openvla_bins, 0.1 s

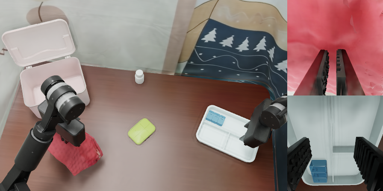R 354 130 1025, -12 40 91, -44 80 -41, 46. L -244 137 938, -10 56 82, 80 53 -27, 8. Camera 1045, 0 -46 -89

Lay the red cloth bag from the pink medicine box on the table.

128 128 128 128 128 128 144 129 138 137 127 128 128 0
